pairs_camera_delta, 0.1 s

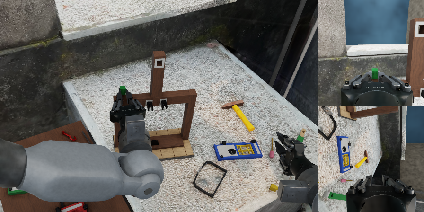R 325 91 926, -9 -40 91, 4 -92 -40, 25. L -101 -42 947, -20 -62 75, 98 -8 20, 15. Camera 869, 7 -72 -69

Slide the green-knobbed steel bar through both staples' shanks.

R: position x=+0 y=+0 z=+0 grip=+1 | L: position x=+7 y=+1 z=+2 rotation rx=-0.2 ry=+0.2 rz=+0.2 grip=-15
